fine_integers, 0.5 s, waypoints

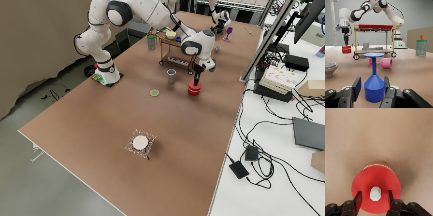R 662 -323 95, -2 1 -100, 27 -96 -1, 49. L 527 538 76, -25 -97 0, -97 25 0, 44. Camera 825 -1088 780, -30 52 -80, 87 49 -1
66187,-32324,9511,-31029,-4333,287,4884,52743,53810,7624,10242,-13204,10235,4393

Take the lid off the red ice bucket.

66435,-32473,9268,-31061,-4279,-2,479,52734,53823,7563,10299,-13148,10237,4430
